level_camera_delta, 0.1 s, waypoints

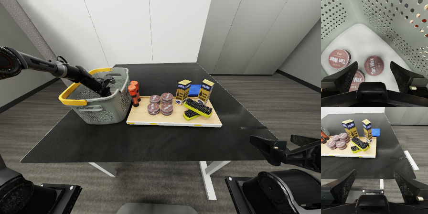R 308 237 124, -1 63 78, 100 -1 2, 106. L -307 379 487, 31 89 32, 75 -2 -66, 93. Camera 439, -1 68 73, 100 1 0

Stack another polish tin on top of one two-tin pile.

R500500500500500500500 L498534498500500500501
